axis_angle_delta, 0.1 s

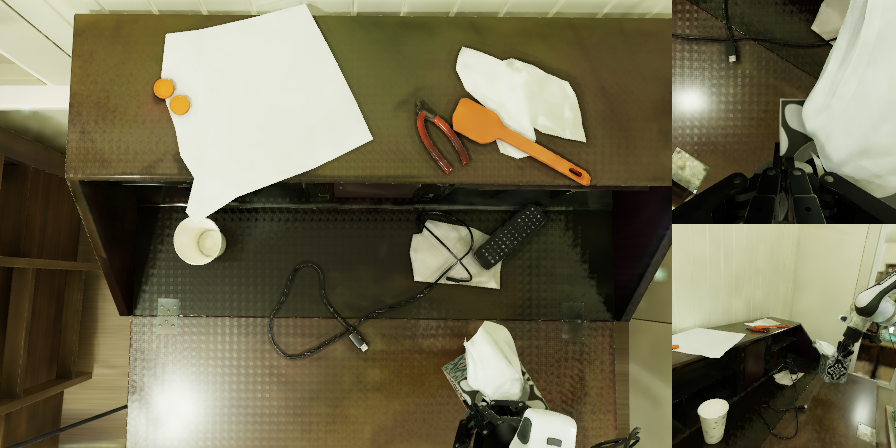R 349 -185 198, 25 17 -95, 50 -87 -2, 4. Camera 564 26 1091, 9 0 -100, -2 -100 -1

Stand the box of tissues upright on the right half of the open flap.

position: 0.0 -1.5 -5.1; rotation: -0.12 -0.94 -0.31 0.6; gripper: 0.0
